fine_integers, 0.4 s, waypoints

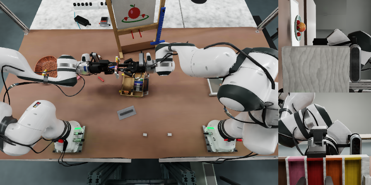R 380 158 253, -1 100 0, 100 1 0, 25. L 382 170 252, 1 -100 0, 0 0 100, 73. Camera -58 18 928, 36 1 -93, 0 -100 -1
38030,15776,25280,-12015,-12074,-12042,2489,38188,17035,25195,15701,120,44,7319

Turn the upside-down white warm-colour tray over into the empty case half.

38030,15776,25280,-12054,-12172,-11996,32,38097,17028,25119,15712,108,64,8940
